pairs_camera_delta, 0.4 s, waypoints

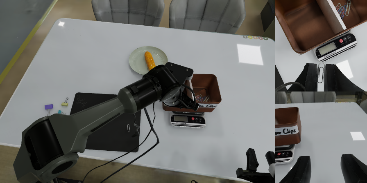R 352 184 540, 16 -63 76, 99 12 -11, 36. L 120 31 617, 30 23 93, 83 41 -37, 6. Camera 733, 0 -53 -85

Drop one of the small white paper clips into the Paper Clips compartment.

R: position x=+0 y=+0 z=+0 grip=-1 | L: position x=+121 y=-38 z=+7 rotation rx=+20.7 ry=+21.1 rz=+10.9 grip=-4
